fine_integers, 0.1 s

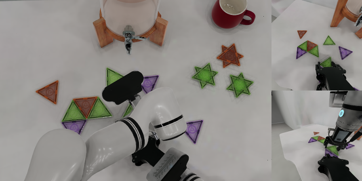R 278 9 16, 62 56 -55, 66 -75 0, 0. L 338 15 20, 19 21 -96, 45 -89 -10, 59. Camera 169 14 928, 26 -3 -97, -11 -99 0
27779,948,1626,-23388,-8825,-12604,0,33794,1489,1998,-28856,-6684,-3514,5874

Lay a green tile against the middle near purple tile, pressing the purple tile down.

27703,651,1319,-23502,-8895,-12559,0,33272,1327,1876,-28886,-6689,-3475,5258
